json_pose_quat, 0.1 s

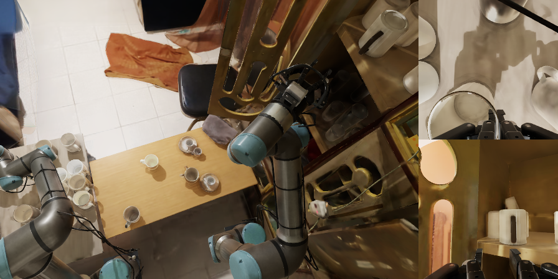R 348 -382 955, 56 -82 9, -83 -56 1, 38. L 550 673 81, 1 0 -100, 1 100 0, 5. Camera -3 83 1512, 35 -21 -91, -25 -96 13
{"right": {"position": [0.348, -0.382, 0.955], "rotation": [0.349, 0.596, -0.313, 0.652], "gripper": 0.038}, "left": {"position": [0.550, 0.673, 0.081], "rotation": [0.003, 0.006, 1.000, 0.001], "gripper": 0.005}}

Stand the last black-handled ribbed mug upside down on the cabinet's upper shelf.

{"right": {"position": [0.350, -0.377, 0.947], "rotation": [0.349, 0.596, -0.312, 0.652]}, "left": {"position": [0.549, 0.672, 0.095], "rotation": [0.001, 0.005, 1.000, 0.000], "gripper": 0.000}}
